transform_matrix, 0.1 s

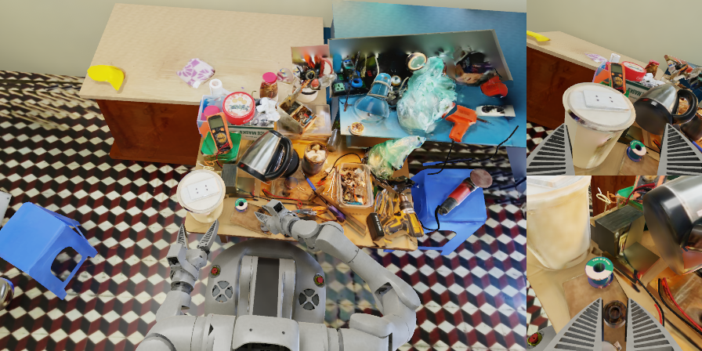R 483 47 88, 47 52 -71, 73 -68 -1, 30. L 356 252 242, 93 -2 -35, 10 -94 33, 119. Camera -15 20 1403, 45 2 -89, 8 -100 2
right matrix: 0.486 0.735 0.473 0.483 0.516 -0.678 0.523 0.047 0.705 -0.011 -0.709 0.088; gripper: 0.030
left matrix: 0.341 0.099 0.935 0.356 0.342 -0.940 -0.025 0.252 0.876 0.328 -0.354 0.242; gripper: 0.119

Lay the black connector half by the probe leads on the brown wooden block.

right matrix: 0.456 0.764 0.457 0.474 0.538 -0.646 0.542 0.075 0.709 -0.002 -0.705 0.087; gripper: 0.020
